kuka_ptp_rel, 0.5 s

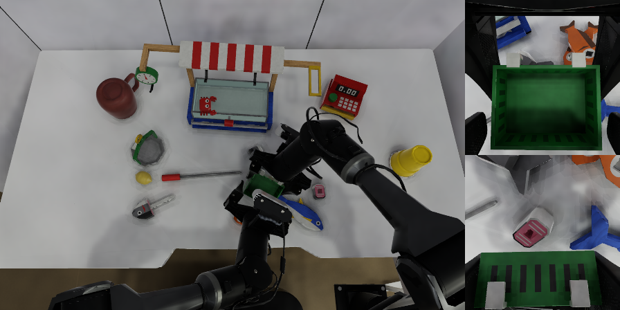R joints 25 106 -75 25 65 38, 285 -81 68, -16 37 -91, -42 -86 -28, 78. L joints -77 112 -66 73 50 -94, 251 -66 69, 77 -17 -62, -42 -87 -27, 97. Camera 127 2 757, 31 -1 -95, -2 -100 0

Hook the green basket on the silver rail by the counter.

R: GRIP(71.8)
L: PTP_REL {A1 0.13, A2 0.09, A3 -0.24, A4 -0.26, A5 -0.03, A6 0.47}
L: GRIP(92.7)
